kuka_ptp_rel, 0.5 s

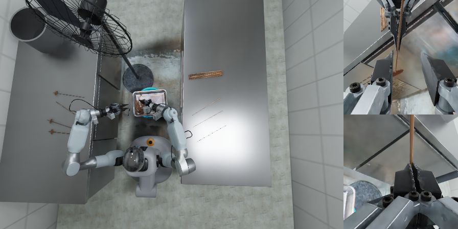R joints -61 -65 47 99 101 25 -41, 473 6 941, 40 83 -39, 69 0 73, 2. L joints 53 49 -44 -97 -102 -24 58, 416 86 984, 32 -89 -31, -70 0 -72, 27. Camera 238 -254 2109, 11 1 -99, 3 -100 0

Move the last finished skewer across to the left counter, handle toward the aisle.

R: PTP_REL {A1 -1.16, A2 -1.57, A3 1.33, A4 -0.50, A5 0.91, A6 -0.46, A7 1.21}
R: GRIP(0.0)
L: PTP_REL {A1 1.05, A2 1.22, A3 -1.38, A4 1.13, A5 -1.09, A6 0.55, A7 -0.10}
L: GRIP(27.4)
